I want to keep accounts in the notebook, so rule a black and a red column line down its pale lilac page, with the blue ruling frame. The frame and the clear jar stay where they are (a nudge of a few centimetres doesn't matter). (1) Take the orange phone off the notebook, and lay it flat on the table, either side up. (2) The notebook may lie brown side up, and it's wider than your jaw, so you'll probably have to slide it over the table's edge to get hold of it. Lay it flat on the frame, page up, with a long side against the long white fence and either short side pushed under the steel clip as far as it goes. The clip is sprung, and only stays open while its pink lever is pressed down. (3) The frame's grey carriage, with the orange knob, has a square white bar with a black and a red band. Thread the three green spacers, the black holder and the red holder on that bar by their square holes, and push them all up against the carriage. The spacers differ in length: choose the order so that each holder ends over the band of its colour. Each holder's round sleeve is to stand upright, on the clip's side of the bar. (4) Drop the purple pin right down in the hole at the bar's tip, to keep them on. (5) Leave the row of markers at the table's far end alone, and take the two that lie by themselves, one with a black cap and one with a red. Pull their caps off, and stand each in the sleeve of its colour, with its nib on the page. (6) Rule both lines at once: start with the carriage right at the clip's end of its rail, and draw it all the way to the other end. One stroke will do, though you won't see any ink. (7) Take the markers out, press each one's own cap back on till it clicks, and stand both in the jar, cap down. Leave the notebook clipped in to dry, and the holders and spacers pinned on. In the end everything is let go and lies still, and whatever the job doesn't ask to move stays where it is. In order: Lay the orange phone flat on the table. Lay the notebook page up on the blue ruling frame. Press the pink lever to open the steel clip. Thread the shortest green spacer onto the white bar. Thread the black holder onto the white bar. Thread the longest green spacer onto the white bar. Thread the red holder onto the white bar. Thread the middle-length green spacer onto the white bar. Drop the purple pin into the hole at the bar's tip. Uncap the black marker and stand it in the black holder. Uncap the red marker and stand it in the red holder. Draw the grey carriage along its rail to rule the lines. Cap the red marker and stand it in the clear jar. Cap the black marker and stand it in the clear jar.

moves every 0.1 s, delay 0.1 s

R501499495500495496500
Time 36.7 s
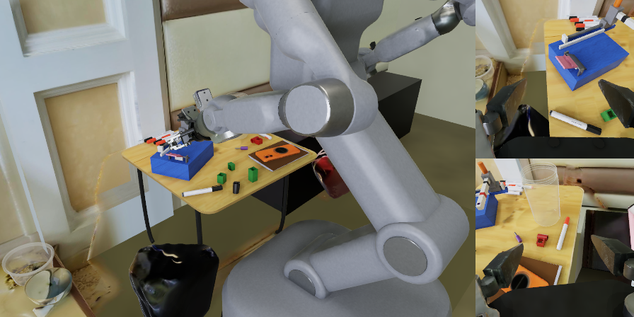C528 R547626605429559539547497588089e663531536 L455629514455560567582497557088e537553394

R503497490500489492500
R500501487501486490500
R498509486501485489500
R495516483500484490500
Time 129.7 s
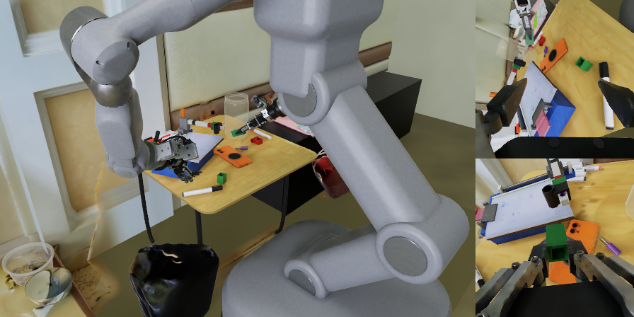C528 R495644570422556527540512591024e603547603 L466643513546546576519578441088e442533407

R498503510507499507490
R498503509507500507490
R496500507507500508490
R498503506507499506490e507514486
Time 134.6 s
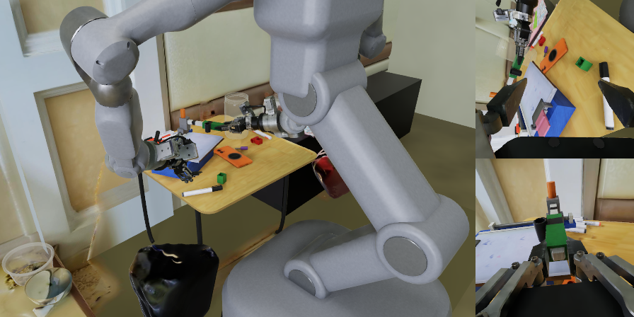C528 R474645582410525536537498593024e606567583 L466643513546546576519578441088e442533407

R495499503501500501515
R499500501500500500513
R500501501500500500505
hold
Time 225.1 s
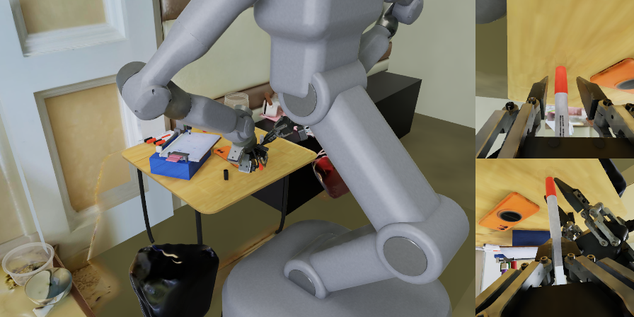C528 R517647551424564494508500400013e634540589 L515668552526575560410496544037e447565446

L502501501500500499463
L501500501500500500474
L500500501500500500486
L500500501500500500486
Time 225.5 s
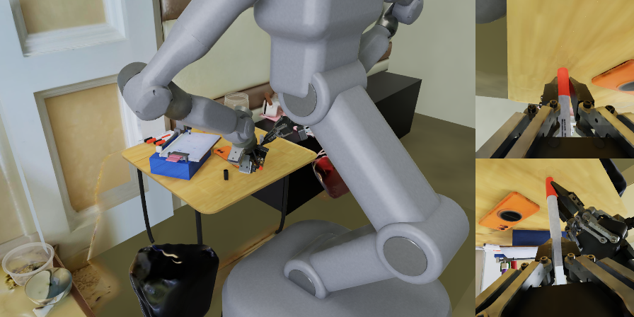C528 R517647552424564494508501400013e634540590 L516669552527575560410497544015e448565446

L500500501500500500486
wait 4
R501497499
R501494499
R500492499
R499491498 L498501499
R498487498 L497502499
R497483498 L497502499
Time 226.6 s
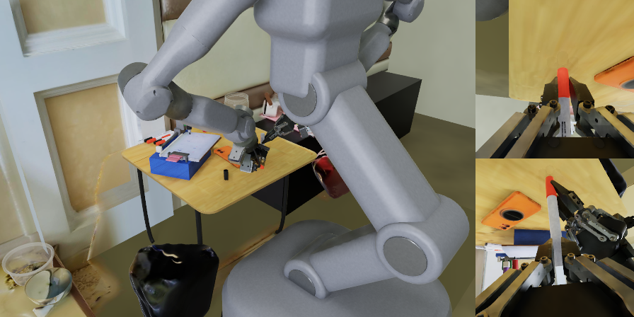C528 R517644552424564494508501400013e635538590 L516669552527575560410497544015e448565447

R499483499
R500482499
R500489499
R499495499
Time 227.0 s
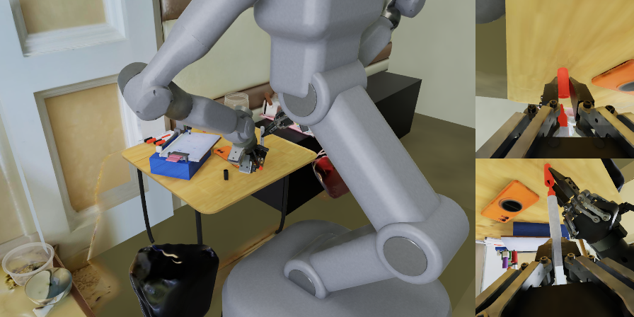C528 R517638551424565494508500400013e636535591 L516669553526575560410496544015e448565447

R498498500
R498498500
R498498500
R498498500
R498498500
R499498500
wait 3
R493486503 L500502500
R487473506 L500503500
R482464509502500501490 L500504500
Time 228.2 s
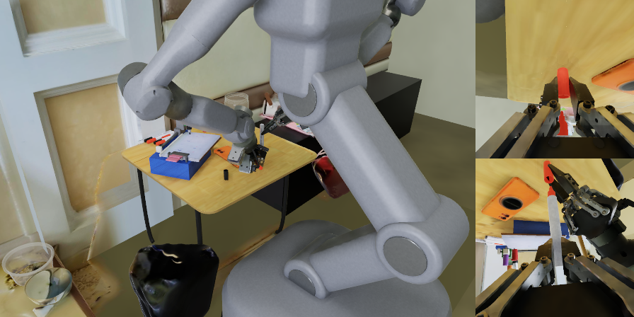C528 R515633553424565494508500400013e636533592 L516669553527575560410496544015e448565447

R488476506 L501503500
R483481508 L501503500
R478483512 L501504500
R470476516502499501490 L501504500
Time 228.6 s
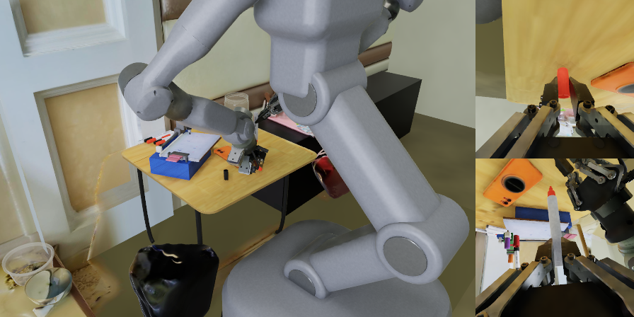C528 R510626555424565495508501400013e635531594 L515670553527575560410497544015e448565447

R478483510 L501503499
R477486511 L501503499
R474487513 L502504499
R467483519502501501490 L502505500
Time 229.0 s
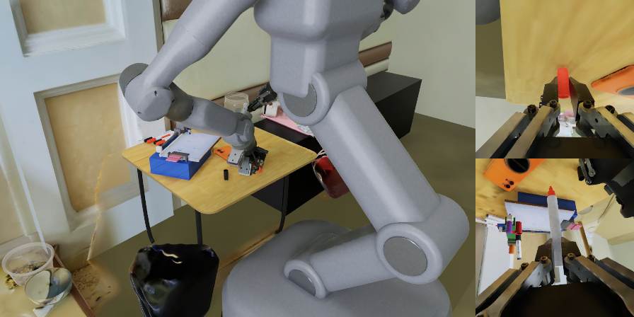C528 R501620560425565495509502400013e633532595 L515671553527575560410497544015e448566447

R477488514 L501503500
R477490514 L501502499500500500522
R473492516 L500502498500500500522
R466489521502500500490e482519501 L500502499500500500519
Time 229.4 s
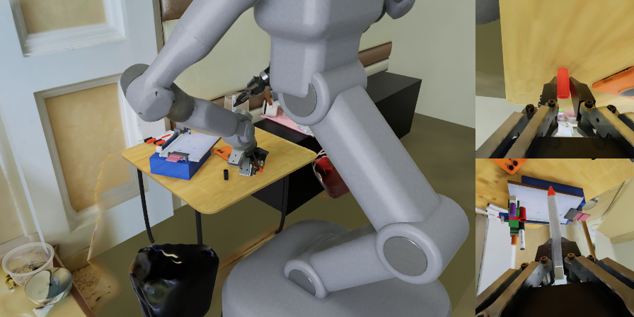C528 R490615566424565496508503400013e627537597 L516671553527575561410497544030e449566447

R476492515e488515500 L499502499500500500507
R476493515 L498497496
R473495517 L497492493
R466493521502501500490 L496490491
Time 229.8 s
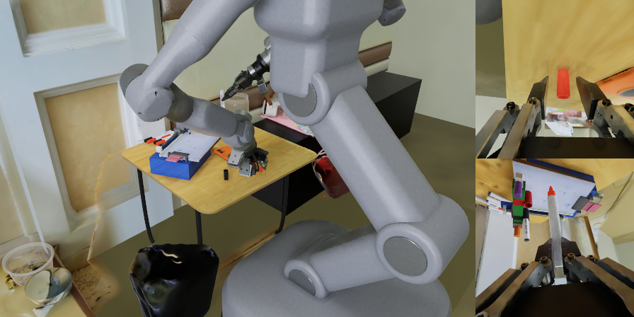C528 R480612572425566496509504400013e621543597 L515670551527575560410497544036e448565446

R476495515 L497493495
R476500514 L497493495
R473506518501500499490e473507508 L496490493
R467507522503500499490e468506510 L495489491
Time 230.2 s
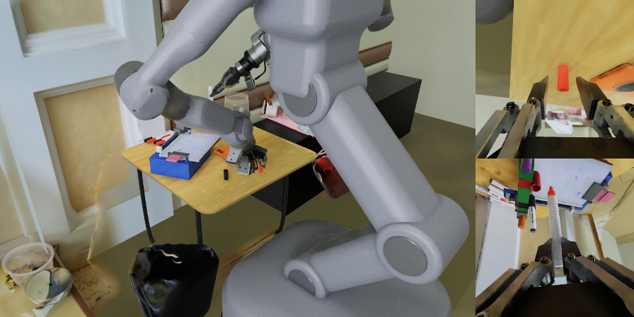C528 R471611577425566497508506401013e614547599 L514667549527575561410497544036e446563443

R480509514 L488482495503498500500
R493513505 L480474499506496499500
R501516501 L476472501507494499500
R501511500 L473476504508494499519
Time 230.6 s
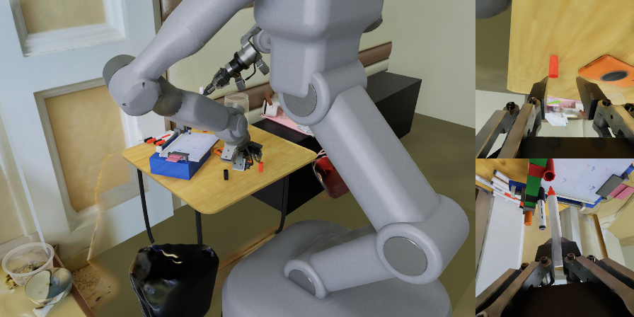C528 R464615582425566499509508401013e607548601 L507658547524571566408495539036e443557436

R502506500e497495504 L471480505508495498519
R501502499e497493506 L467483505506495499514e492484488
R501502501 L479489504504497500500
L480490505504497499520
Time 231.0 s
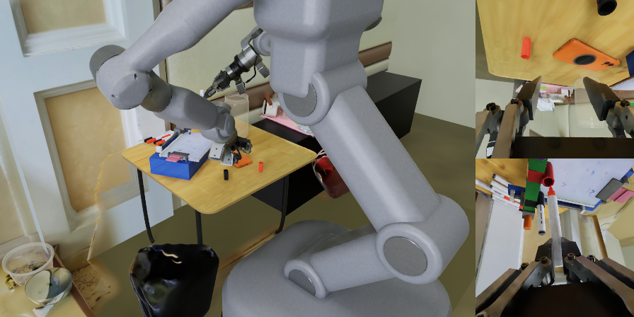C528 R464616581425567499509508401013e606547602 L497652549522564574406494533055e440552430

L474489505505496498519
L462487506506495499514
L476492505504497500500
Re497494505 L477494505504497500515
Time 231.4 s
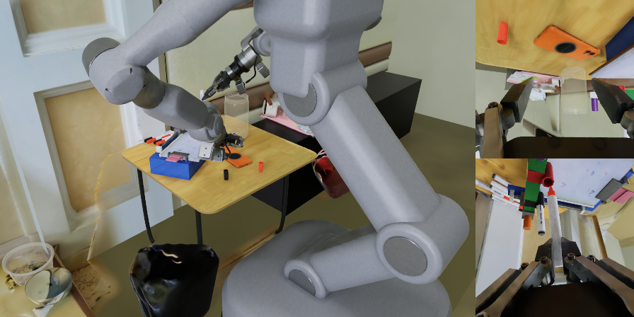C528 R465616581425567499509508401013e606547602 L487647551519558579404495527073e439548427

Re497493506 L476491506506496498515
L470493504505496499511
L476495503504497499500
L485497503502498500500
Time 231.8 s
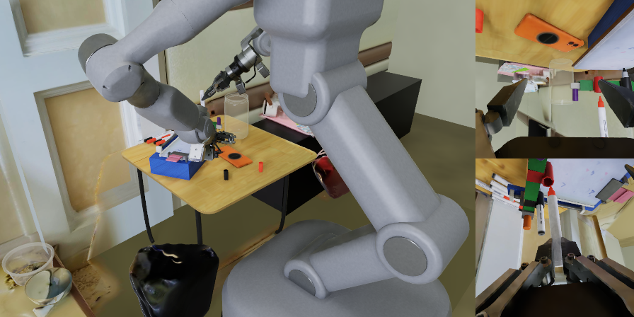C528 R464616581425567499509508401013e605545603 L477643553517551584403495522088e439547425

L487498502503497499500
L488497503505496498500
L488500500504496499500
Re497494504 L490501500503497499500
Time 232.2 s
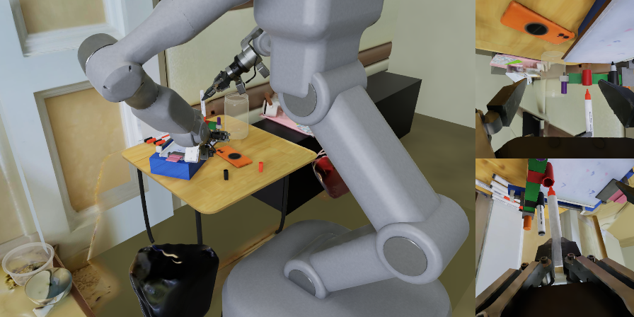C528 R465616581425567499509508401013e605545603 L473641554514546587402496518088e439547425

Re497494505 L491499501503498499500
L492500501503498499500
L493499501503498499500
L494500501503498499500
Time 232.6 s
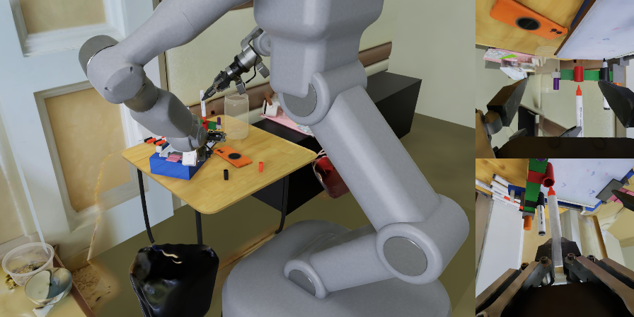C528 R465617581425567499509508401013e605544605 L470640555512541590401496515088e440547424

L496500501
L499502500
hold
hold
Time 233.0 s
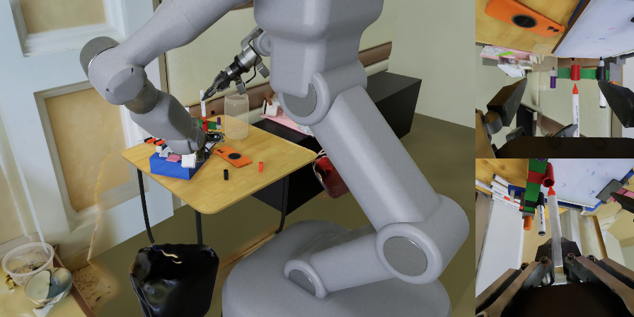C528 R465617581425567499509508401013e605544605 L469640555511540591401496514088e440548424

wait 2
R500500502
R500501504
R500503503
R500504502
R500504500
R500504499
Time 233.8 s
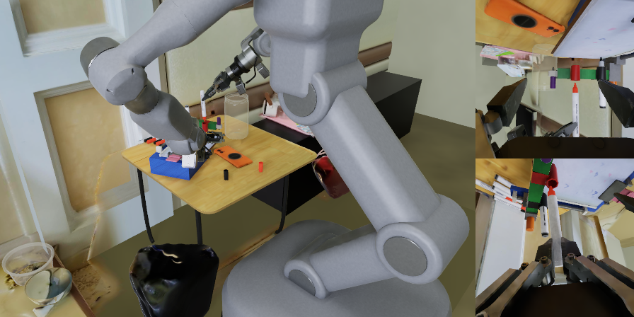C528 R465617583425567499508508401013e605544605 L469640555511540591401496514088e440548424

R500504498
R500505497
R500505497
R501505497
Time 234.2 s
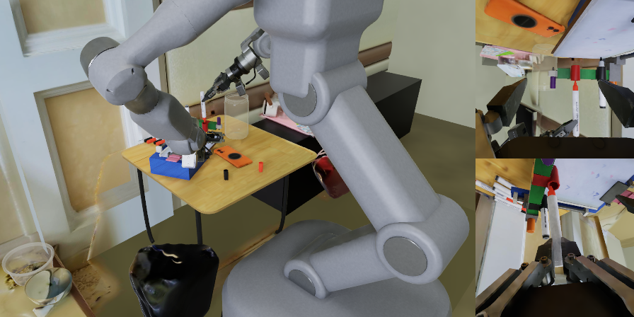C528 R464619583425567499508508401013e604544604 L469641555511540591401496514088e440548424

R501504498
R500502498
R500501498
R500501498
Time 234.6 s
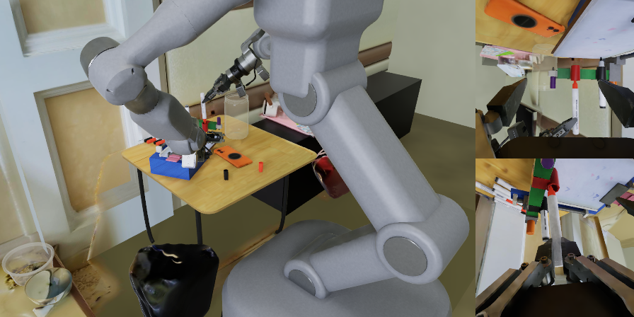C528 R465620583425567499508508401013e604544604 L469641555511540591401496514088e440548424

R500501498
R500501498
R500501498
R500501498
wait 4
R500501499
R500502499
R500502500
R500502500
R500502500
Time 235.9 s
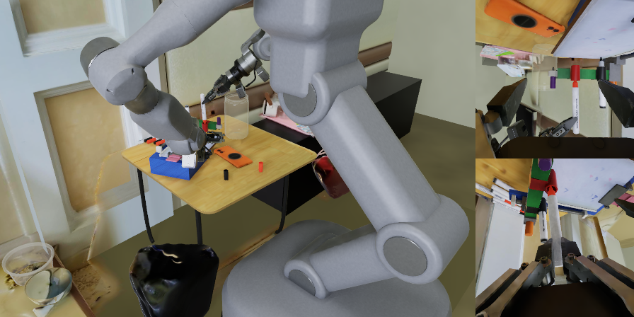C528 R465620582425567499509508401013e604545604 L469641555511540591401496514088e440548424

R500503500
R500503501
R500504500
R501503500
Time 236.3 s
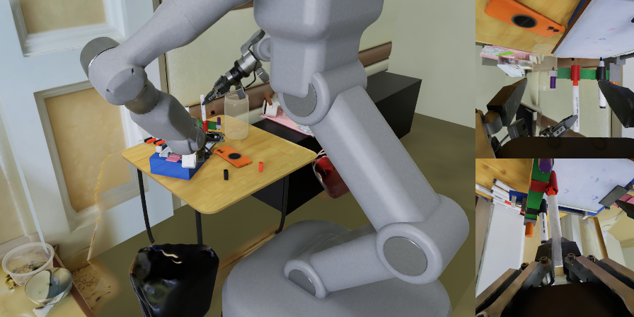C528 R464621583425567499509508401013e604545604 L469641555511540591401496514088e440548424

hold
hold
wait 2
R500503501
R500506501
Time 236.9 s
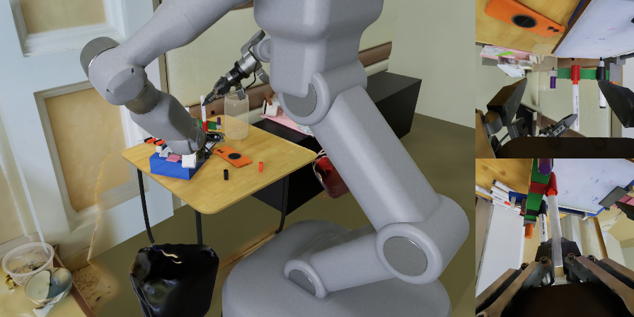C528 R465622583425567499509508401013e604545604 L469641555511540591401496514088e440548424

R500509500
R500509499
R501512500
R501513501
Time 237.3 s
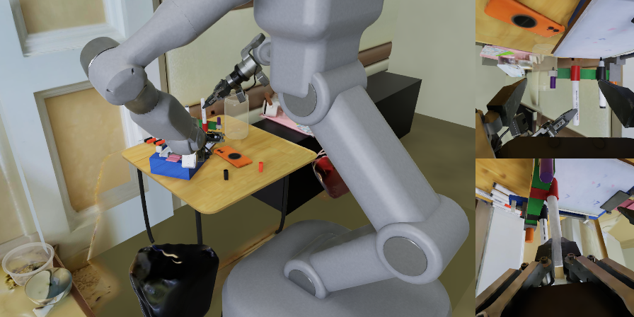C528 R465626583425566499509508401013e603546603 L469641555511540591401496514088e440548424

R501513500
R500510500
R500509500
R500508500
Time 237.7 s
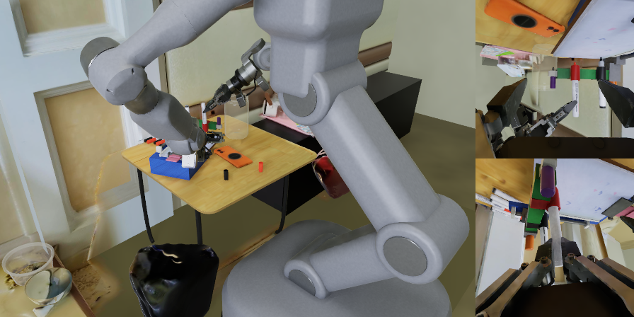C528 R465629583425567499509508401013e603547603 L469641555511540591401496514088e440548424

R500508500
R500508500
R500505500
R500502500
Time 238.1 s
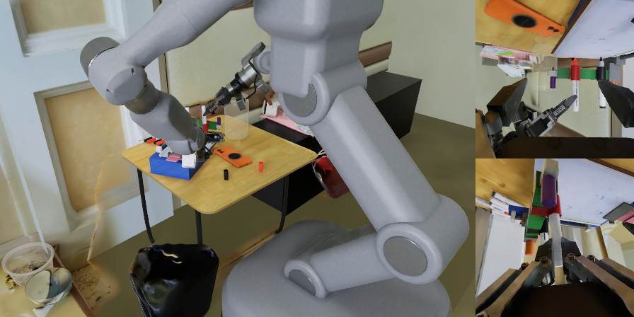C528 R465632583425567499509508401013e602548602 L469641555511540591401496514088e440548424

hold
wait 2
R499500500500500500520 L506492489499497494500
R499500500500500500520 L513484479498494489500
R500500500500500500517 L512487483498497492500
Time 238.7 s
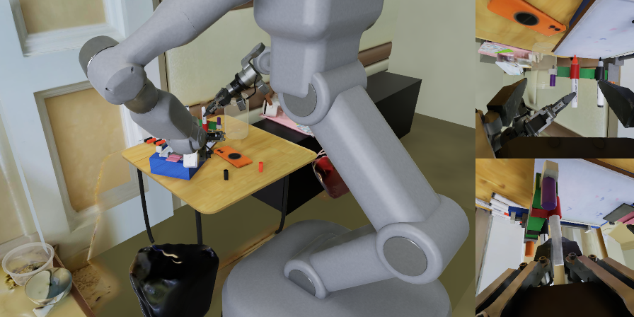C528 R465633583425567499509508401020e602548602 L469639552510540591401502510088e440547422

R505495500500500500506 L519494485499497492500
R510491500 L524499479499495489500
R511490500 L527503475498495488500
R511489500 L526505477498495489500
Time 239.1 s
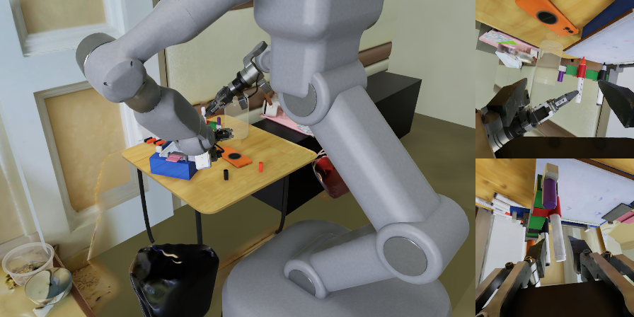C528 R468630583425567499509508401031e605546603 L478637543510541591402518503088e442544416

R512488499 L527506478498495488500
R511489499 L526508479498496489500
R502480503499497500500 L518506485498496490500e511505489
R494470507498494500500 L513505490498495489500e511505490
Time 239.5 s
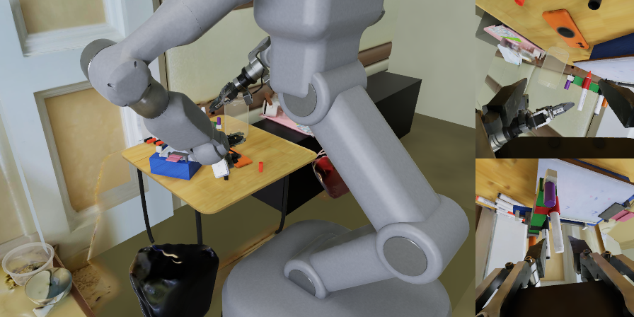C528 R471627583426567498510507401031e608543604 L486639537510541591405531496088e445545413

R487460514500493501500 L511504492498495489500
R491474510501496501500 L508502495499497494500
R483484512500495501500 L503500499
R476490513498492500500
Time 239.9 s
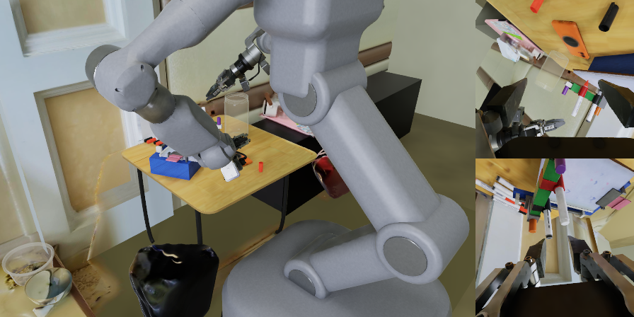C528 R467617585427567488520505402031e606538607 L489641534509542590410542490088e448546411

R467487525499492500500
R477491520500496500500 Le505501495
R477499519500496501505 Le506502494
R474508515499492500505
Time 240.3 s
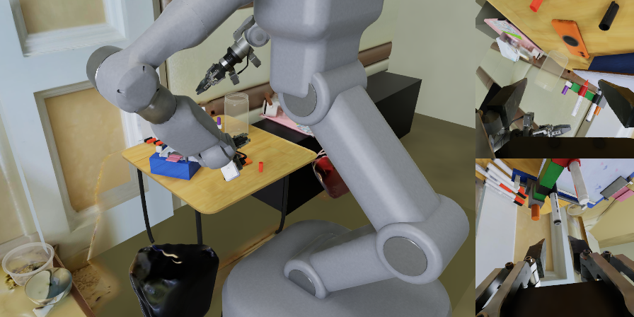C528 R458614591428567481528503404032e599538609 L489641534509542590410542490088e448547410

R469509521500493500500
R477505517500496501500
R485510511499496501500 L502500500
R491516507499496500500
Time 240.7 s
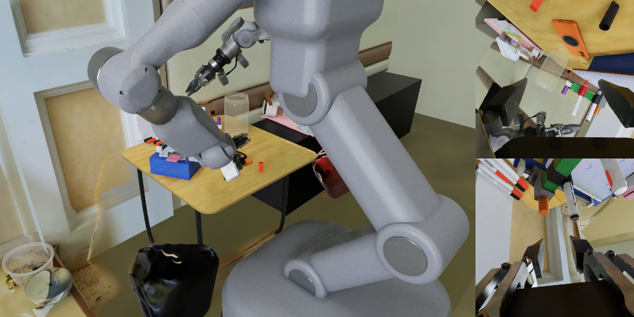C528 R448617597430565472538502408036e587539610 L489641534509542590410542490088e449547409

R492516508500497500500
R493512506500497500500
R495510505499497500500 Le505501495
R495507504 Le506501494
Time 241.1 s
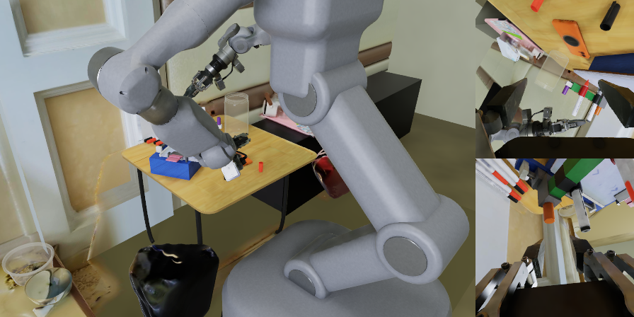C528 R445623598431565468543501410036e582541610 L490641534510542590410542490088e449547409

R496507504500499500500
R496506502500498500500
R496506502500498500500
R496505503500498500500
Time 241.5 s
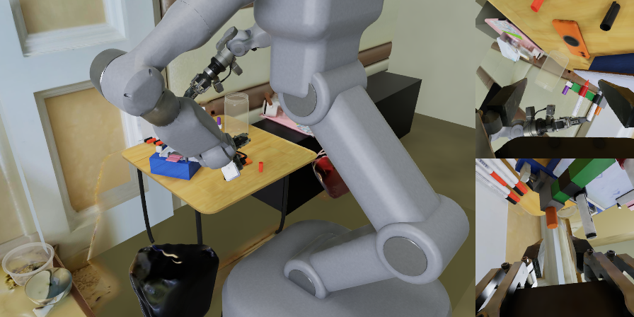C528 R444626599432565466545500411036e579542609 L490641534509542590410542490088e451547408

R497503502
R498501502
hold
hold
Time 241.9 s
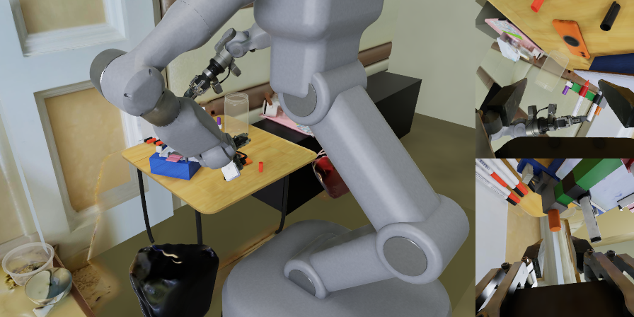C528 R444627600432565465546500411036e576543609 L490641534509542590410542490088e451547408

hold
R496508499
R493515497
R494518496
R496515497
R497512499
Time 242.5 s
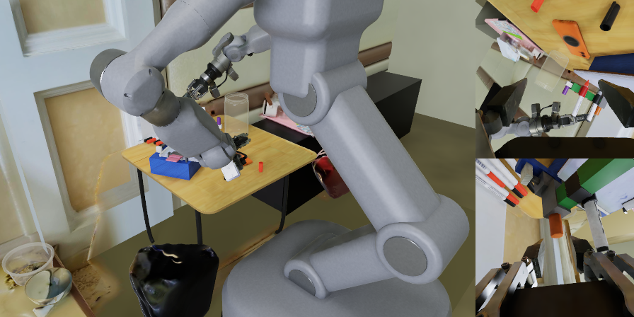C528 R441632599432565465546501411036e573545607 L490641534509542590410542490088e451547408

R497510498
R498510498
R498509498
R499509498
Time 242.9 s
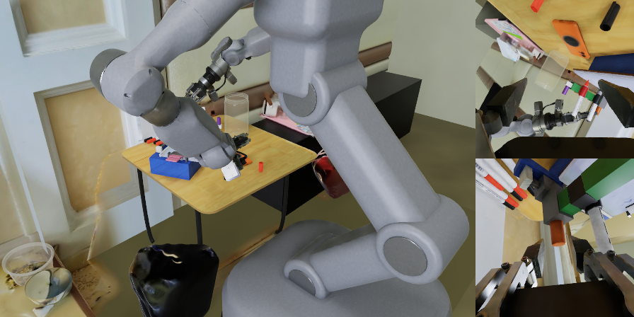C528 R439635598432565465546501411036e571546606 L490641534509542590410542490088e451547408

R498508498
R498508498
R499505499500500500464
R501503499500500500464
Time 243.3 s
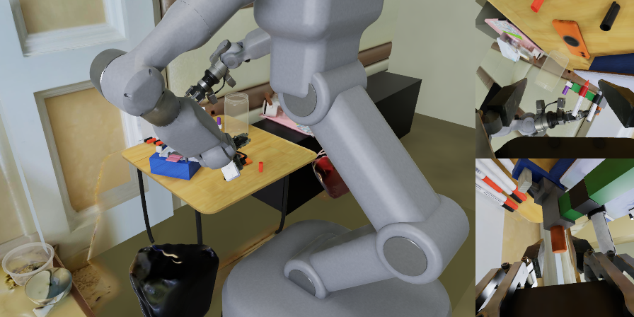C528 R438637598432565465546501411031e569547605 L490641534509542590410542490088e451547408

R501502500500500500475
R501501501500501500483
R501502501500501500483
R501502501500501500483
